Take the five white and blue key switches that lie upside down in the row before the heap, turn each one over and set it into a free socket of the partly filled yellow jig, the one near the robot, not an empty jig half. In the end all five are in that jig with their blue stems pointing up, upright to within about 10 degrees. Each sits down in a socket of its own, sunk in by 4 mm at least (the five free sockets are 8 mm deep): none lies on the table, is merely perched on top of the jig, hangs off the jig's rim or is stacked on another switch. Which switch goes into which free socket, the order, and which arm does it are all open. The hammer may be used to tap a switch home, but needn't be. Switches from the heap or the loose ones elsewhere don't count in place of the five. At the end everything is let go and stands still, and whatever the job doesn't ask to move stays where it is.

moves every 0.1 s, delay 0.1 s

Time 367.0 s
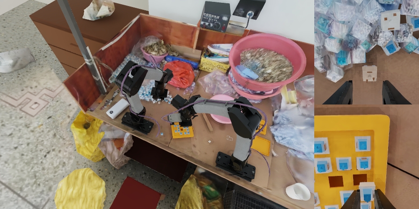C557 R539723360495600508492492599012 L504725403499600499598501481025

R499504495496500498500 L501505503
R500502495497500499500 L502502503
R500501495 L501502503
R500500496 L501502502
R500500496 L500502502
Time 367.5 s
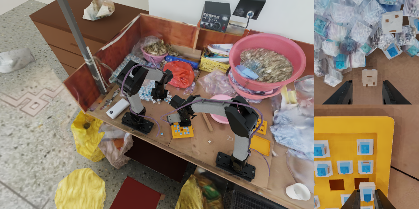C557 R539725360498600505492494599012 L504726403499600499598500481025

R500500497 L500502502
R500500497 L500502501
R500500497 L500502501
R500500497 L500502501
R500500497 L500502501
R500500497 L500502502
R500500498
L501500502
hold
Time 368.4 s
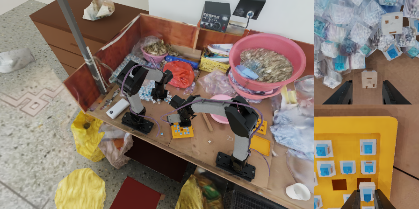C557 R539725359497600504492495600012 L504727403500600500598500481025

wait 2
R500501499 L500503501
R500501498499500499500 L500505500
R500501498 L499507500
R500501498 L499507500
L500504501
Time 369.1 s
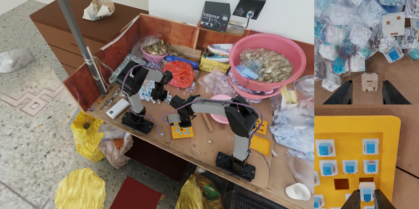C557 R539725359498600504492496600012 L504728403500600500598500481025

L501502501
hold
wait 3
R500501501 L499502500
L499502499500499500500
L499502499
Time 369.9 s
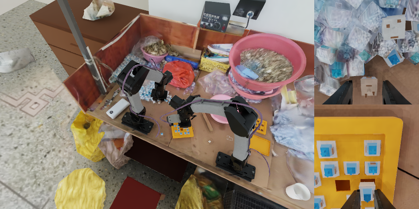C557 R539725358498600503491497600012 L504729403500600500598500481025

hold
hold
hold
hold
hold
R499500501
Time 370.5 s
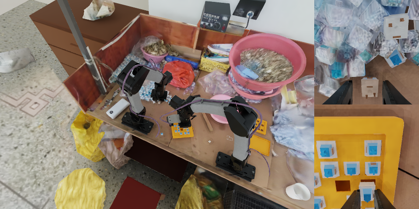C557 R539725358498600503491497600012 L504729403500600500598500481025

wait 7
R500502500
R501503500
R500503500
R501503500
R501503499
R501503499
R502502499
R502502499
R502503499
R502502499
R502502499
R502502499
R502503499
R502503499
R502502499
R502502498
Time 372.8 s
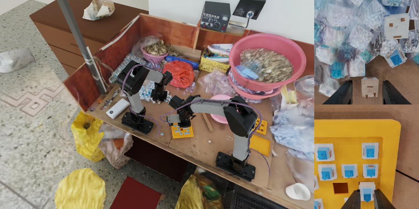C557 R538725359498600503491496600012 L504729403500600500598500482025

R502503498
R502502498
R502502498
R502502498
R502502498
R502502498
R502502498
R502502498
R502502499
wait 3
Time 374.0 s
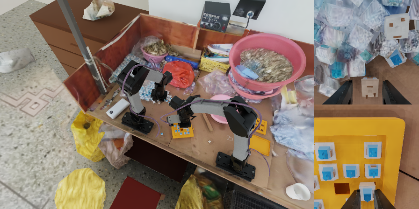C557 R539726358498600503491497600012 L504729403500600500598500482025

hold
R500500500500500500508 L500498500
R500499500500500500508 L500497500
R500499500500500500506 L500497500500501500484
L500497500500501500484
L500498500500501500492
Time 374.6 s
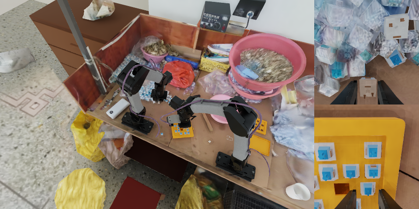C557 R539726358498600503491497600019 L504729403500600501598500482015

L500498500500501500495
L500498500500501500495
L500498500500501500495
L500498500
L500498500
R500495501
R499491501
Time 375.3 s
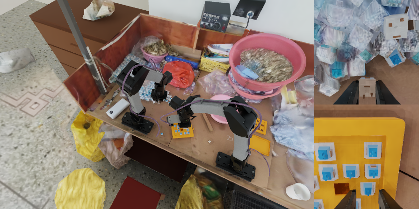C557 R539726358498600503491497600019 L504729403501600501598500482013

R498484502 L500494500
R496478504 L501490500
R496475504501502505506 L502485501499501495490
R498475502502503509506 L504481501498501491490
R501470499502505516500 L508476497495503484504
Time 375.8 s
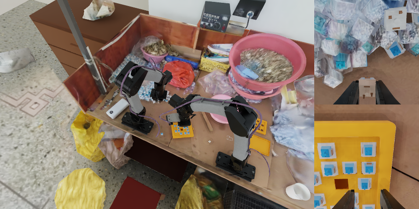C557 R538722359497600503491497600023 L503726403501600501598499480013

R503465500504507522500 L513472493492504480500
R502463503505509527500 L519469487491505476500
R499463505506509529500 L524468482490506474490
R498464505506508530500 L528468476489506473490
R498464505506508530500 L531467474489506472504
